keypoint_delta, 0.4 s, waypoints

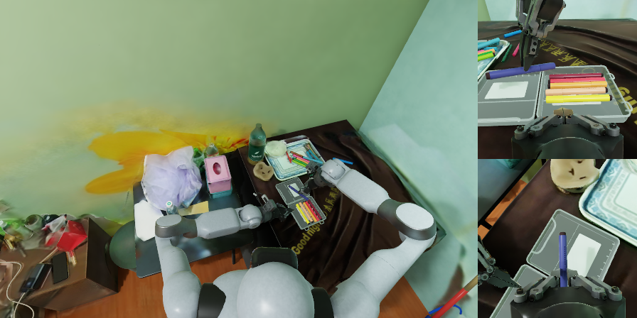R 320 1112 660, -27 94 21, 60 -1 80, 11. L 285 1163 579, 79 51 35, 40 1 -92, 1. Camera 1187, 0 78 62, 100 0 0

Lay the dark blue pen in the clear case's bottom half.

R503509417500498509507506482 L499503499501502495497502503
